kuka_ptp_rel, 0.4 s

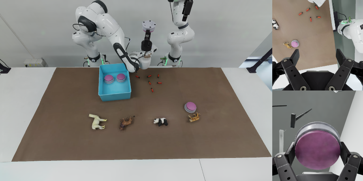R joints 24 29 34 -125 152 34 -1, 270 78 476, 2 1 100, -98 18 2, 79. L joints 12 -35 -21 -92 -14 61 95, 278 276 535, 1 0 -100, -97 24 -1, 88. Camera 1052 -27 891, -58 3 -81, 2 100 2

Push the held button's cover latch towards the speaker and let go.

R: PTP_REL {A1 -0.26, A2 -0.04, A3 0.33, A4 -0.16, A5 -0.09, A6 0.05, A7 0.04}
R: GRIP(39.5)
L: PTP_REL {A1 -0.37, A2 0.11, A3 0.30, A4 -0.07, A5 -0.08, A6 0.08, A7 0.18}
